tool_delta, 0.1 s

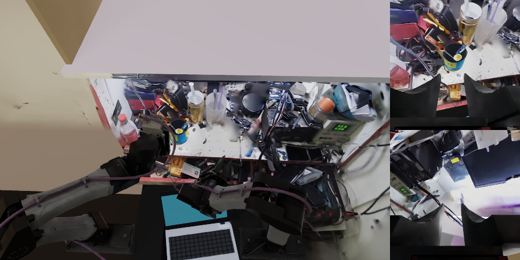R 108 769 347, 35 18 92, -78 -48 39, 29. L -121 687 412, 22 30 93, 98 -5 -21, 40. Camera 1051, -1 84 54, 100 1 0

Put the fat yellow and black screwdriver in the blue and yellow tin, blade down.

R500500500500500500499 L507500493498502501499
